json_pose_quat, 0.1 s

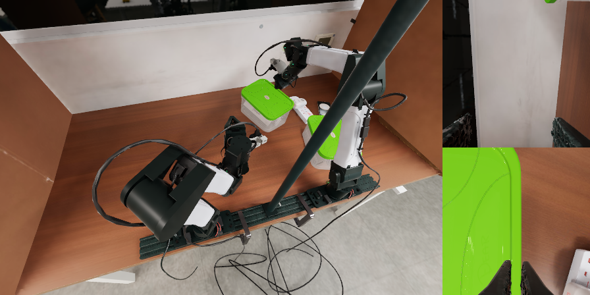R 519 -242 147, 50 4 -87, 32 -94 14, 8. L 271 72 200, 98 -19 -2, -2 0 -100, 56. Camera -168 234 667, 59 -16 -79, -26 -96 0
{"right": {"position": [0.519, -0.242, 0.147], "rotation": [0.027, 0.950, 0.175, 0.258], "gripper": 0.008}, "left": {"position": [0.271, 0.072, 0.200], "rotation": [0.446, -0.455, 0.549, -0.541], "gripper": 0.056}}

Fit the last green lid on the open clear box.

{"right": {"position": [0.533, -0.245, 0.132], "rotation": [0.009, 0.954, 0.177, 0.243], "gripper": 0.000}}
